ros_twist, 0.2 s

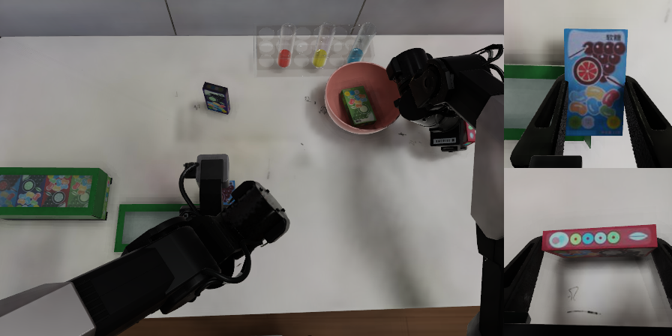R 453 -403 36, 10 -78 -62, -96 8 -25, 86. L 293 63 71, 52 0 -86, 0 -100 0, 45. Camera 183 14 622, 30 -1 -95, -2 -100 0

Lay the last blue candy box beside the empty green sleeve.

right_twist: {linear: {x: 0.000, y: 0.000, z: 0.000}, angular: {x: 0.00, y: 0.00, z: 0.00}}
right_gripper: {position: 0.081}
left_twist: {linear: {x: -0.063, y: -0.104, z: -0.056}, angular: {x: -0.01, y: 0.00, z: 0.00}}
left_gripper: {position: 0.041}
